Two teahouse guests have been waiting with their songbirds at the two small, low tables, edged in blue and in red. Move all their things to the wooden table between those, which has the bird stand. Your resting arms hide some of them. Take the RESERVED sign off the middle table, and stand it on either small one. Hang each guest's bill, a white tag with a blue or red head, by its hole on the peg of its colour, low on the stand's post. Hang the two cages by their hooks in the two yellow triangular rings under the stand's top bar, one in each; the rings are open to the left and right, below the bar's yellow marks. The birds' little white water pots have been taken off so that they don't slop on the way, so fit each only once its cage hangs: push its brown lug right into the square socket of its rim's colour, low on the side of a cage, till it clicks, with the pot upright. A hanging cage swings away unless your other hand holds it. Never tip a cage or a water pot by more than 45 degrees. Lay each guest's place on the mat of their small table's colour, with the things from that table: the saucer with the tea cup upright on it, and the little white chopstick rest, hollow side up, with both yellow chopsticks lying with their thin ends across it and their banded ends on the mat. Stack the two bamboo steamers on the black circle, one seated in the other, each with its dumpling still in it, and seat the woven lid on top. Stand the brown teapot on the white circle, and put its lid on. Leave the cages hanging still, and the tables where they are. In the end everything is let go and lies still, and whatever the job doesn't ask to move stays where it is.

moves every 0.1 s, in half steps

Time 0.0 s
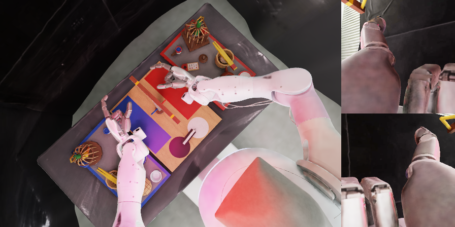C585 R487710300405491470531450419095e610675284 L454699276528488595411533531095e471665156

R504486502502500496500 L500484496
R506470504503498492500 L498468492
R517474513511496481500 L491464477
R525484518514496473500 L488468463e497498448
R540498530521494459500 L478480435e499502426
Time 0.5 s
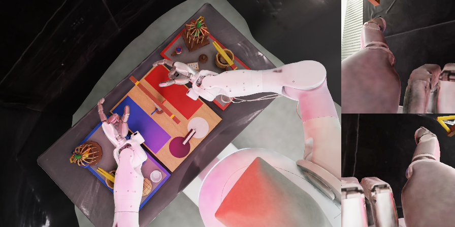C585 R492706302406511466525452416095e616665288 L452691270529488595411533531095e470662147

R552512533527492446500 L473494414
R561518542530492442486 L468498400
R563524542530490440486 L469498392
R565526544528492440485 L467500390
R567526542528492442491 L467498390e523478414
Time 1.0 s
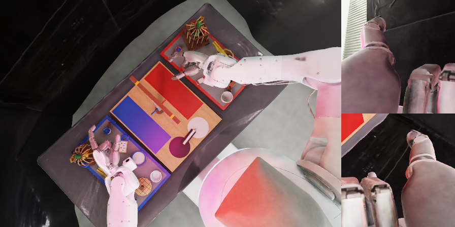C585 R509713312432567470510468406074e621646292 L445690243529487595411533531095e472656126

R567526542530490442486 L472498400e523480424
R565528542530490440491 L474502409
R561528538530490438490 L482498437
R558528536530490438494e417406489 L487500457
R546530531527490448500e397404480 L495500480
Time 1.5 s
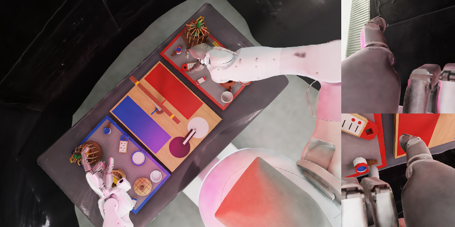C585 R526723322482598489507490401055e611630291 L440690225528488595411533531095e476651114

R534526530523492456500 L498500494
R521534513514494473500
R508534505507496488500
R506522504502500494500e467494490 Le506510494
R502504500e477488491 Le506510494
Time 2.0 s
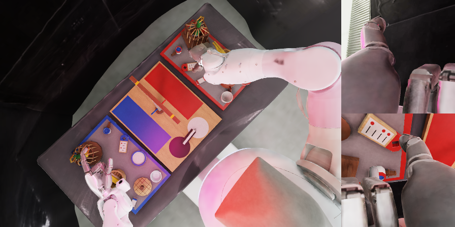C585 R530729325500600498509498400055e596624287 L440690225528488595411533531095e476651113

R496496500 L502504498
hold
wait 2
R498516502
R496532502500498500500
R494542500500496500500
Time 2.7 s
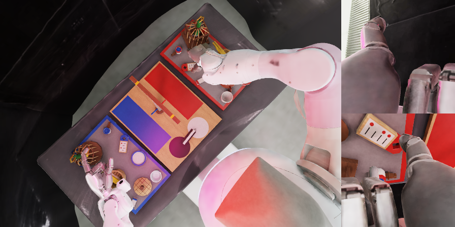C585 R530733326500600498510498400054e594626287 L440690225528488595411533531095e476652112

R492544502e453516487
R494540502500496500500e449510483
R494532500
R500530498
R500526498
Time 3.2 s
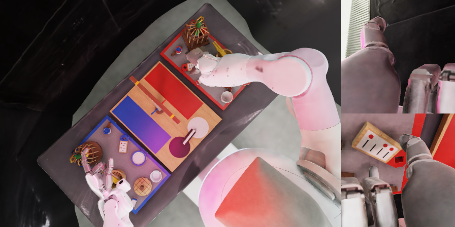C585 R529743326500600498512498401054e586631285 L440690225528488595411533531095e476652112

R500516500e473502488
R500506500e471492484
R496500500502500500483
R498502500502500500483
R500500502500500500481
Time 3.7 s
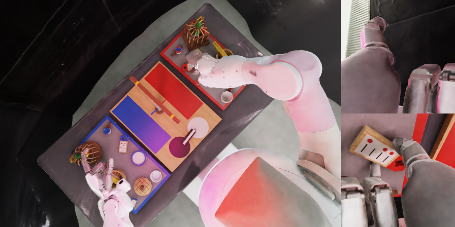C585 R528745326500600499512499401035e582631283 L440690225528488595411533531095e476652112

R500500502500500502488
R500500500500500500493e483494489
R500500500500500500493e481494489
R498500500500500500493
hold
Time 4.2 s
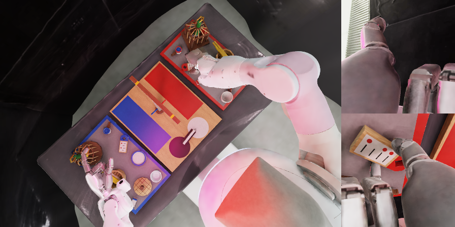C585 R528745326500600499512499401033e580630282 L440690225528488595411533531095e476652112

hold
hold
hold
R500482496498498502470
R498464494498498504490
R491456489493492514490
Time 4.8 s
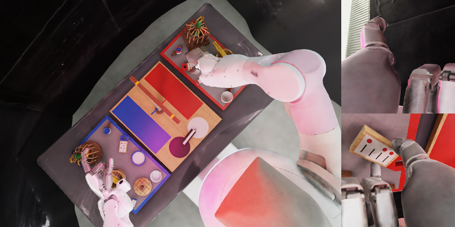C585 R528740325497600496514497401017e583627283 L440690225528488595411533531095e476652112

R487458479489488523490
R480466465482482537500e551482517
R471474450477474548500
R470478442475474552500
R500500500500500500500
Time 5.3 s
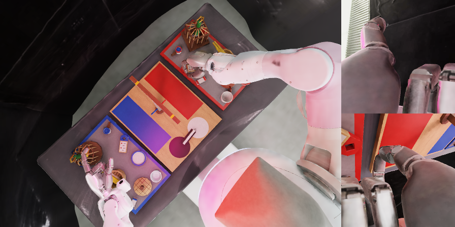C585 R522733315468592478532489406000e596625287 L440690225528488595411533531095e476652112

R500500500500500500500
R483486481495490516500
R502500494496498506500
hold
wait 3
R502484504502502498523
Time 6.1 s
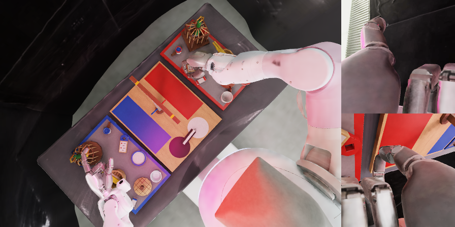C585 R521732314466591476534489407003e595624287 L440690225528488595411533531095e476652112

R502468506504502494523
R509476515509506483522
R515490523513512477510
R520500531516516469525
R524506539520518463521
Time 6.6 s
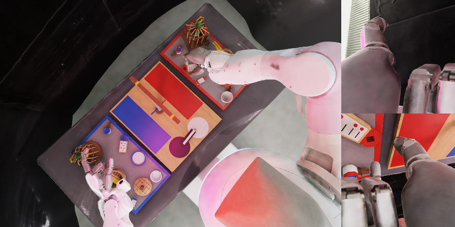C585 R525729319481597487524492403037e591618283 L440690225528488595411533531095e476652112

R520514533518514469515
R515520523512510475506
R511530511507506484500
R504538504504504494500
R502524502
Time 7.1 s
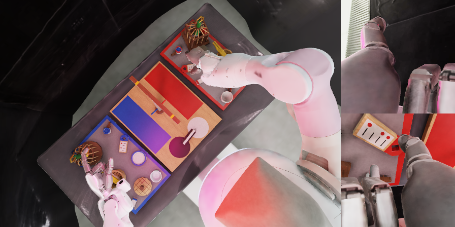C585 R528735324499600498515498401051e581621280 L440690225528488595411533531095e476652112

R500506500e486502493
Re487496491
hold
hold
hold
R498512502500498500500
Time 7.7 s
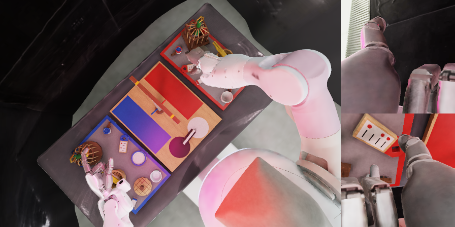C585 R528736325499600498515498401051e580622279 L440690225528488595411533531095e476652112

R498528504
R500530502
R500526500500498500500
R498522498
R500522498
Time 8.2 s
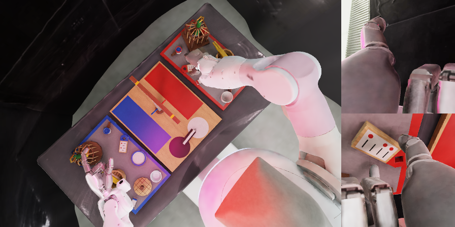C585 R528743325499600498516498401051e578627280 L440690225528488595411533531095e476652112

R500514498
R500506500e490504495
R498502502502500500484e490500493
R498502500502500500484
R500502500500500500480
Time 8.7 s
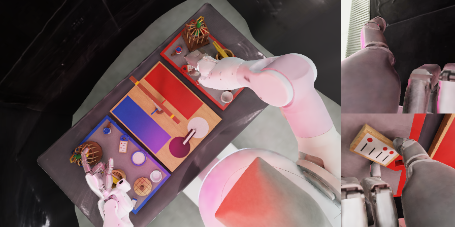C585 R528744325499600499516499401035e576628279 L440690225528488595411533531095e476652112

R500500502500500500488
R500500500500500498493
R502500500500500498493
R502500500500500500493
hold
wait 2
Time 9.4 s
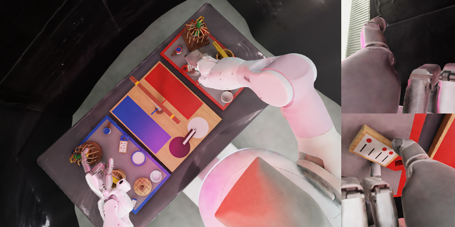C585 R528744325500600499516499401033e577628280 L440690225528488595411533531095e476652112

R498480498498498502470
R496460494496496504490
R489454485493490516490
R484458473488484525490
R475464455480478537490
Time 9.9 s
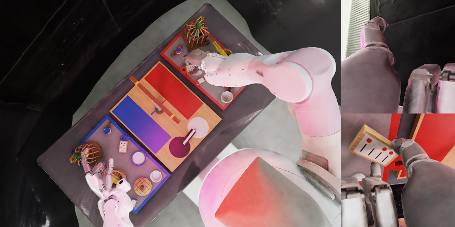C585 R525735319485598490527494404033e584622282 L440690225528488595411533531095e476652112

R464470440475472550490
R462474430471470552490
R459476424471468552490
R459478426471468554490
R459478428471468554490
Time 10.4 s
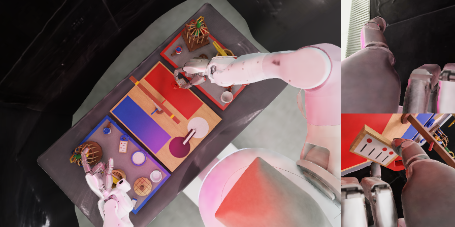C585 R513728300449574455558492419033e599632289 L440690225528488595411533531095e476652112

R462484432473470550490
R464490436475474544490e520598507
R469500452484484527490e516578503
R476508467493492512504
R485504481498496506500
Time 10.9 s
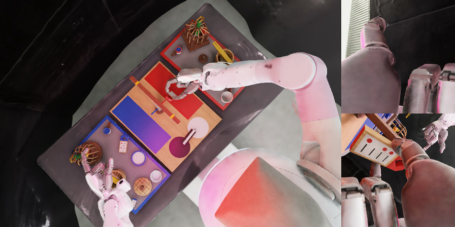C585 R505726287441550437573499431033e602649291 L440690225528488595411533531095e476652112

R496502492
hold
hold
hold
R494504494498504500500
R487506487498506500500
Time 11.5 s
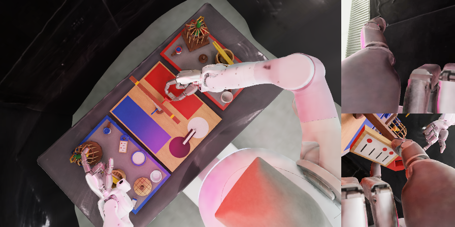C585 R504726286440549437572499430033e601650290 L440690225528488595411533531095e476652112

R485506483
R485506485e512524499
R481508481e514530499
R483510481
R483510481
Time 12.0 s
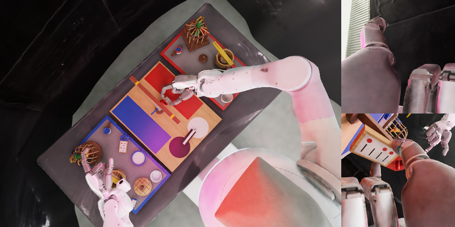C585 R499729281439549438571499429033e601655290 L440690225528488595411533531095e476652112

R487512487
R494508492e512522497
R498504496e520522499
R502504500500500498514
R502502500500500498505
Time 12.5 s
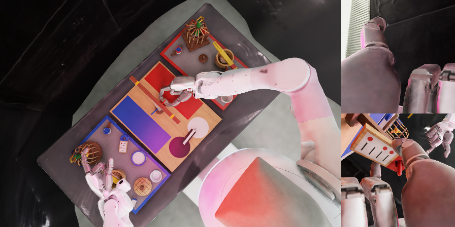C585 R497730279439549438571499429035e602659289 L440690225528488595411533531095e476652112

R502500498500500500513
R500498500500500500513e514512499
R500500500500500500508e514512499
hold
hold
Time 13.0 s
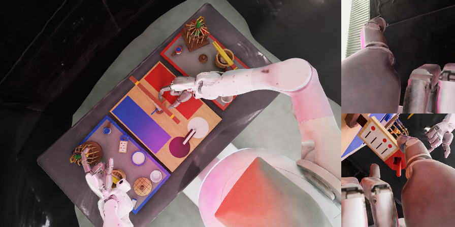C585 R498730279439549438571499429047e605660289 L440690225528488595411533531095e476651113

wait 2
R511494513 L489496513492500499500
R524490525 L477490523484500495500
R541484546502502498500 L472486536470500496500
R552478559 L473492542458500497500
R561474574504506496500e566484506 L482500537452502503489
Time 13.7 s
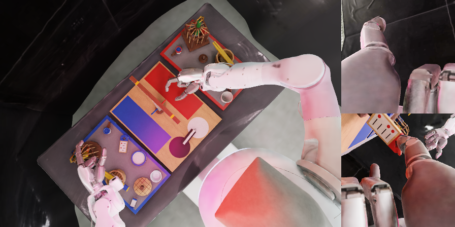C585 R507726290439551439570499428047e612656291 L434689232529514595412543520092e475649114

R565474582508508494500e572484501 L492510531448504507489
R568474586507508492500 L507528524441506514487
R566472586507508492500 L521542517433508518492
R566474586507508492500 L529554508433510520488
R566474586508508494500 L532560504435512524492
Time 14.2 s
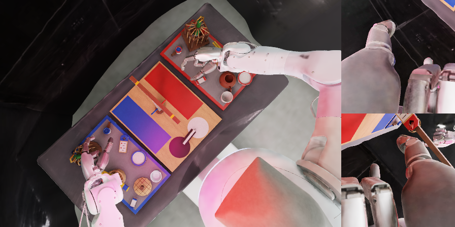C585 R524719313439559448564499423047e627651291 L438701236527569567406535502068e472645122

R559476576506508494500 L536570494438514528488
R552480567506508494500e536498492 L535574486442516528492
R537484548506506496500e528504492 L524588468440518538494e482342633
R526492532504504496500 L515606449437520548500e498344664
R511496515 L496616438443516552500e506386662
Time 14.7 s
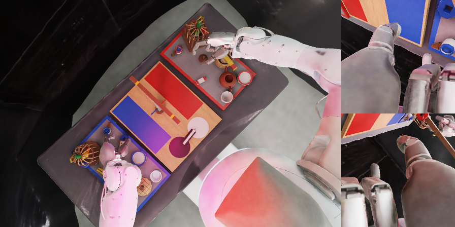C585 R535714326439564453560500420047e634649289 L449722234518593532402517505055e467630142

R504498504 L482614437455512549500e515436651
L486578467478508527500e514486599
L502550494494504506500
L502524500
L502508500e503498514
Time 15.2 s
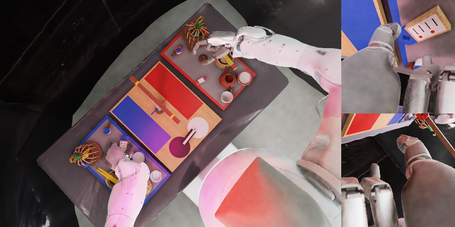C585 R535714326439564454560500420047e634649289 L447737227503598517400502508055e469626162

Le505494512
hold
hold
hold
L494512504500502500500
L491524509500504502500
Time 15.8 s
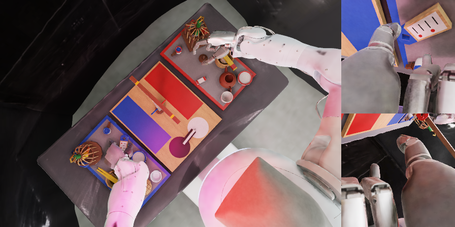C585 R535714326439564454560500420047e634649289 L446738228503598517400501509055e469626164

L496528504e508510536
L498526504e510504539
L498522504
L500522500
L500514500
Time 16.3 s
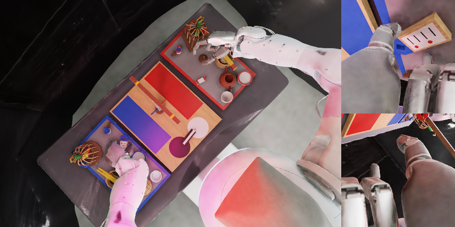C585 R535714326439564454560500420047e634649289 L445744229502598517400501510055e470629170

L502506500e512492527
L502502500500502500484e514486531
L502500504500502500484
L500500500500500500480
L500500500500500500487
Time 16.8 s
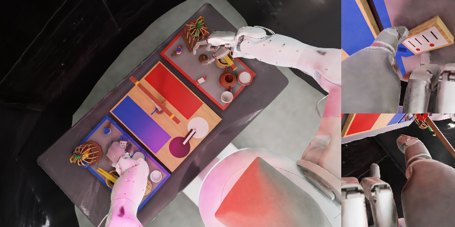C585 R535714326439564454560500420047e634649289 L446745229502598517401501510034e472628174

L502500500500500500492e507494514
L502500500500500500492e507494514
L500500500500500500492
hold
hold
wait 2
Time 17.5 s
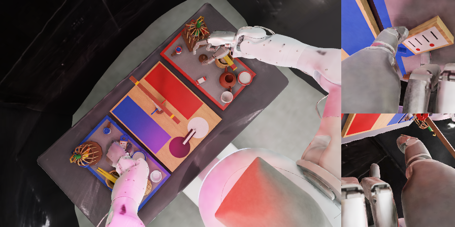C585 R535714326439564454560500420047e634649289 L446745229502598518400501510034e473626175

L502480502502502498469
L504460504504504498490
L511454513516510495490
L521458519525516488490
L534464532539522482490
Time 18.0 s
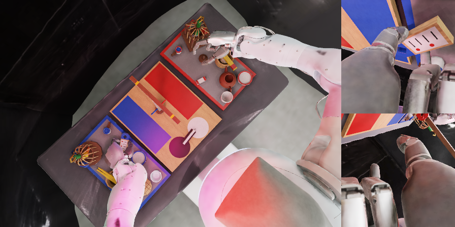C585 R535714326439564454560500420047e634649289 L449737232509596528402504518034e471622168

L547472543549530477490e476532433
L555478545553532475490
L559478548555532475490
L559480548555532475490
L559480550556534472490
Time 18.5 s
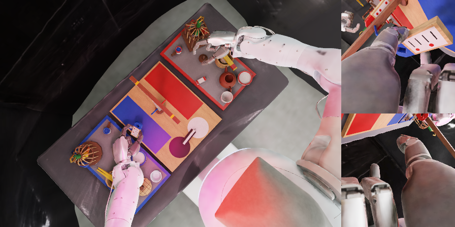C585 R535714326439564454560500420047e634649289 L465728248547561564416508554034e467639155

L557486547551532475490
L555494543545528477490e518630475
L544500537527518486490e522614467
L528510524515506491490e521582481
L515508513506502496490
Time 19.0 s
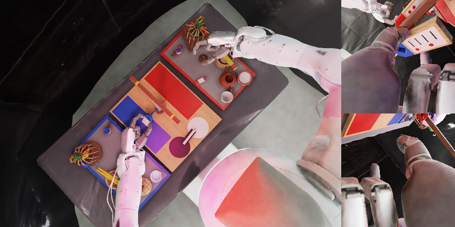C585 R535714326439564454560500420047e634649289 L476727258565535568427501569034e470663152

L506504504
hold
hold
hold
L509502509500498500490
L515504517500496500490
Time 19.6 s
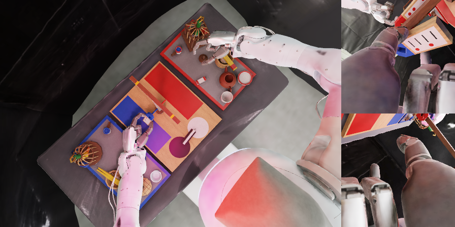C585 R535714326439564454560500420047e634649289 L477728259564535568427501568034e471664153

L515506517
L513506515e510524495
L517508519e512528495
L519512519
L519510517
